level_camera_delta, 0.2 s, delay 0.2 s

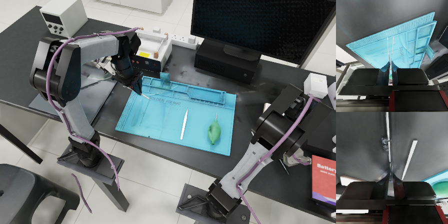R 383 770 414, 0 100 -1, -97 -1 -26, 12. L -123 694 580, 6 100 8, 52 -10 85, 5. Camera 783, 0 82 57, 100 0 0

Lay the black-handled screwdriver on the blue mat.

R507458512510499490488 L616511439498569505495
